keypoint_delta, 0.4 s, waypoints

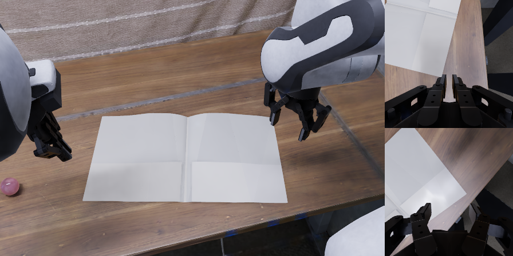R 202 657 681, -4 100 3, 77 5 -64, 59. L -254 649 605, 34 94 9, 22 2 -97, 11. Camera 855, 0 70 72, 100 0 0

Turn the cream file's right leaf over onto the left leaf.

R504610544485499464508499529 L486618600545477509553478488
